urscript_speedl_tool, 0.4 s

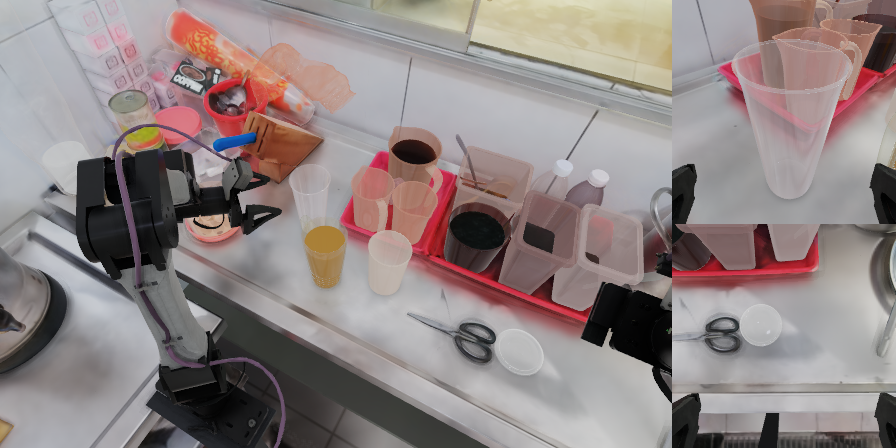R 357 456 184, 25 87 42, 88 -2 -48, 90. L -141 633 561, 92 23 33, 33 0 -94, 90. Camera 767, 0 79 61, 100 0 0

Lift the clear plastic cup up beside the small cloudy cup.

speedl(in_tool([0.000, 0.000, 0.000, 0.00, 0.00, 0.00]), a=5) # right
rq_move(0) # right
speedl(in_tool([-0.001, 0.000, -0.001, -0.01, 0.00, -0.01]), a=5) # left
rq_move(0) # left
